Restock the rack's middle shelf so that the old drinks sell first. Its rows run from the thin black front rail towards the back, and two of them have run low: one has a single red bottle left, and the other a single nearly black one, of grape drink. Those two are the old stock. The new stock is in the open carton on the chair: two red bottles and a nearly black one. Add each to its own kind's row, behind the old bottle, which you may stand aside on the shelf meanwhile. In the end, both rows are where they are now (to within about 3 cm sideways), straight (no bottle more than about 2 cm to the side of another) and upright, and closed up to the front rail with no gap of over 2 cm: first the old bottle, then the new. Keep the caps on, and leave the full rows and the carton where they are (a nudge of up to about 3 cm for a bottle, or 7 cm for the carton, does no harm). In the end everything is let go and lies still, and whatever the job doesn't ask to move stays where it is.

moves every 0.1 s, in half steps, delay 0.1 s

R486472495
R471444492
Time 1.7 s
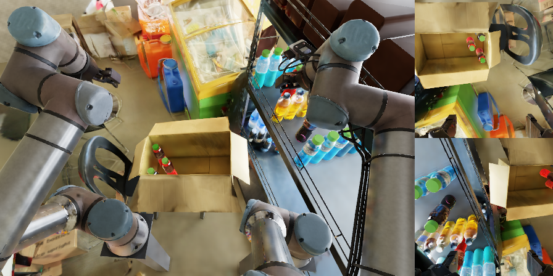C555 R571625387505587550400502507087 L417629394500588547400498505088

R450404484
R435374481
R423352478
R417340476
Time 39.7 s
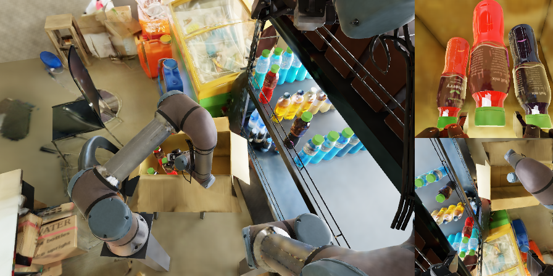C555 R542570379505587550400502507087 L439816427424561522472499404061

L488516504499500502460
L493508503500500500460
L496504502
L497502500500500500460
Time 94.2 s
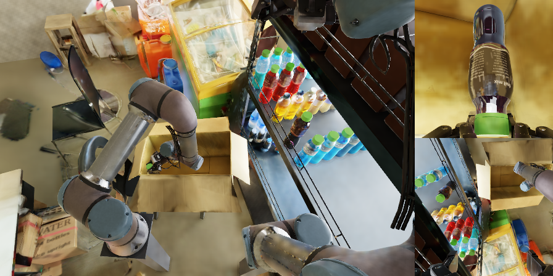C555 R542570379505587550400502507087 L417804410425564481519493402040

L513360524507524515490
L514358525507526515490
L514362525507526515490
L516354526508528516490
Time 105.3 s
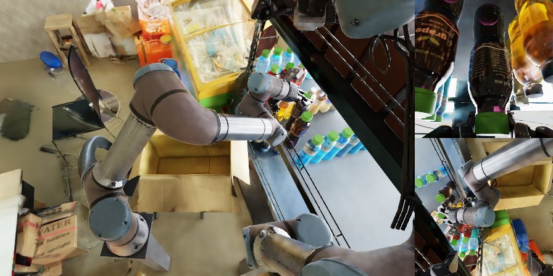C555 R542570379505587550400502507087 L612673426583549526472497596040

L541504504
L540504499498500506490
L539504490
L540504484
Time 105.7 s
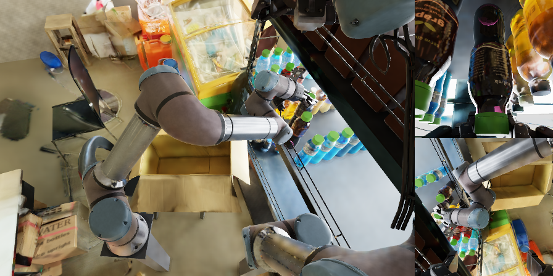C555 R542570379505587550400502507087 L618673427582552525472497596040

L543506481497500505490
L534504483
L529504476
L524504470
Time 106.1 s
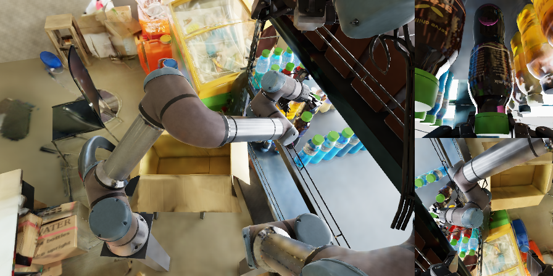C555 R542570379505587550400502507087 L622674425581553525472497596040

L522504462
L520504458
L515504462
L513500460
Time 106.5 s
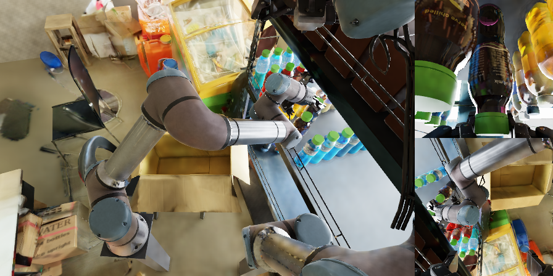C555 R542570379505587550400502507087 L625675421580554525472498596040

L513496458
L514494456
L513496453
L512496459
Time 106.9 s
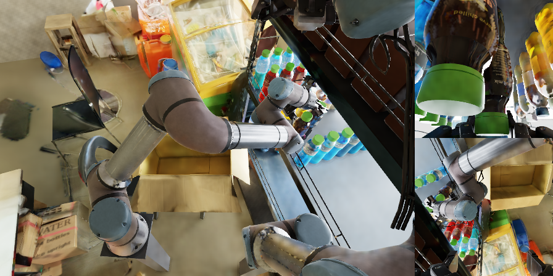C555 R542570379505587550400502507087 L626676416580554525472498596040

L508502471
L504508481
L502510490
L501512496
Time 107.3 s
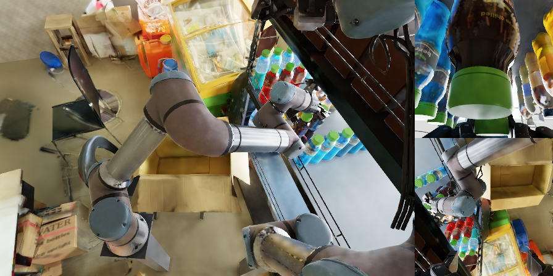C555 R542570379505587550400502507087 L627676413581554525472498596040

L500510497500500500521
L500510497500500500521
L500506497500500500521
L500504497500500500521
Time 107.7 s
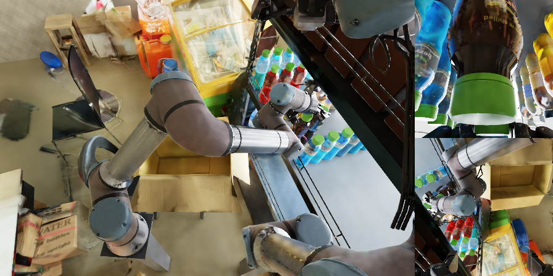C555 R542570379505587550400502507087 L627677412581554525472498596041

L501502498500500500520
L500504497502500501505
hold
hold
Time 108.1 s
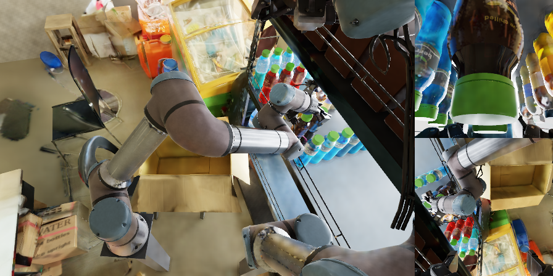C555 R542570379505587550400502507087 L627677412581554525472498596061

hold
hold
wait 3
L483484496501500491500
L465472490503500482500
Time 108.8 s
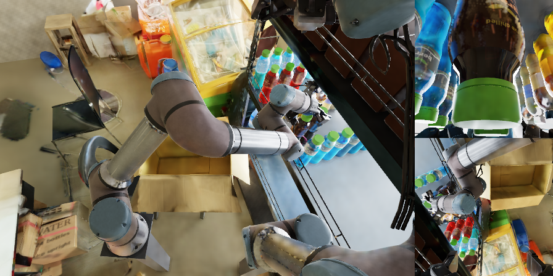C555 R542570379505587550400502507087 L627678412580554525472497596061

L445456484507500473500
L431442480509500467500
L423436478509502463500
L417432476512502459500
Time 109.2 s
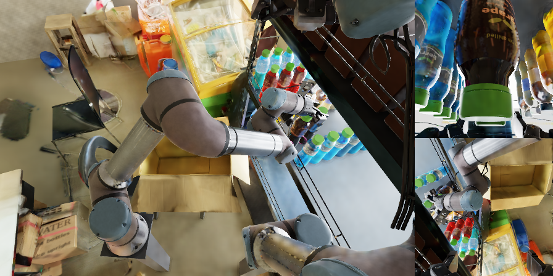C555 R542570379505587550400502507087 L622674410585545526472497596061

L406426473510498461500
L396420471511492464500
L379410466507480476500
L366402464505468486500
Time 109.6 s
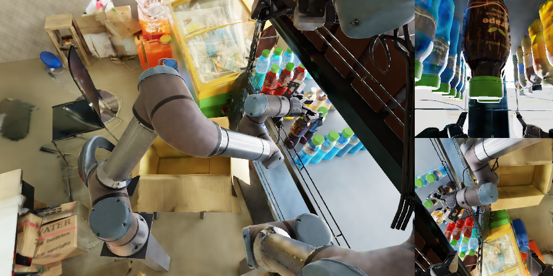C555 R542570379505587550400502507087 L609664407591529530470497595061

L357396460502458494527
L386420471500464497527
L381418470497462500527
L386424471499462502527
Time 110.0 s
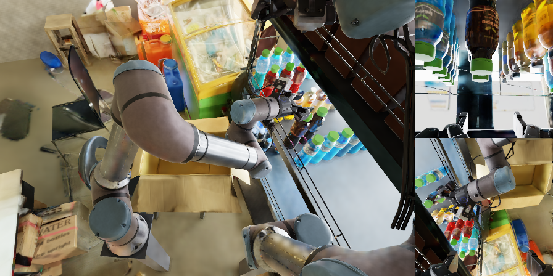C555 R542570379505587550400502507087 L596654403587526542457497590067

L381422470498460503516
L408440477498470503500
L435458484499480502500
L463476491499488502500
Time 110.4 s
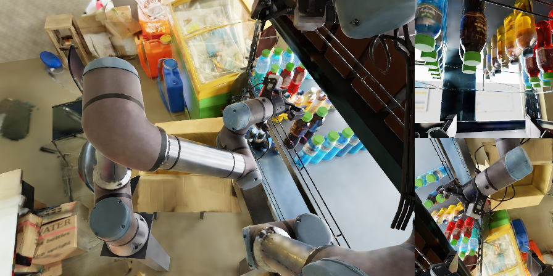C555 R542570379505587550400502507087 L583645400579527554444497583088

L482488495500494500500
L491494499
L496496499
hold
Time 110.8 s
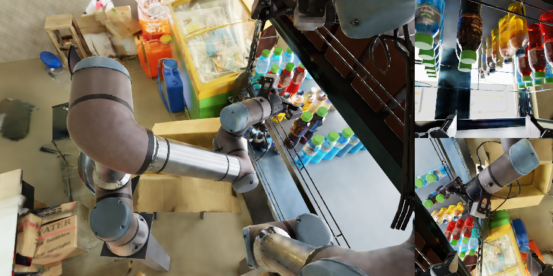C555 R542570379505587550400502507087 L580643399577527557441497581088

hold
hold
hold
hold
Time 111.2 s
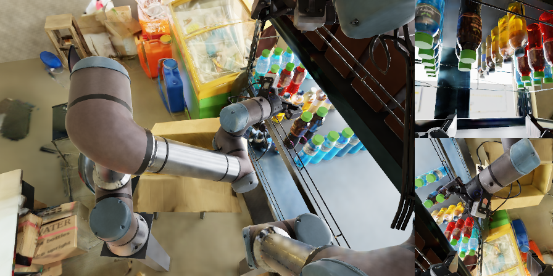C555 R542570379505587550400502507087 L579643399577527558441497581088

hold
hold
hold
hold
